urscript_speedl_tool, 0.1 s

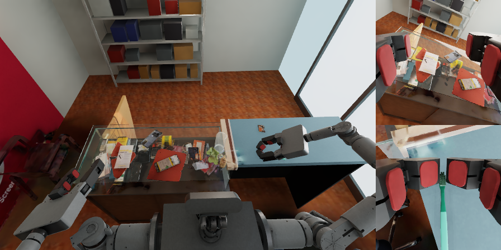R 417 978 614, -61 77 21, 33 0 94, 2. L -454 711 371, -2 38 92, 95 -28 14, 106. Camera 1041, -1 76 65, 100 2 0

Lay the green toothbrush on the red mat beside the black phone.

speedl(in_tool([0.112, -0.016, -0.007, 0.03, 0.02, -0.06]), a=5) # right
rq_move(255) # right
speedl(in_tool([0.000, 0.000, 0.000, 0.00, 0.00, 0.00]), a=5) # left
rq_move(0) # left
